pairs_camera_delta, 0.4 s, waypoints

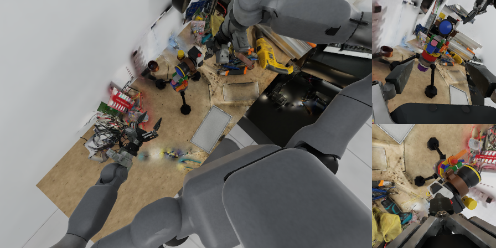R 81 -273 805, -33 17 93, -92 19 -36, 0. L -144 -39 856, 50 -83 24, 81 35 -48, 87. Camera 1094, 0 -12 -99

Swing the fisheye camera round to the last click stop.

R: position x=+1 y=+0 z=+10 rotation rx=-0.6 ry=-0.5 rz=+0.6 | L: position x=+0 y=+0 z=+0 grip=+1
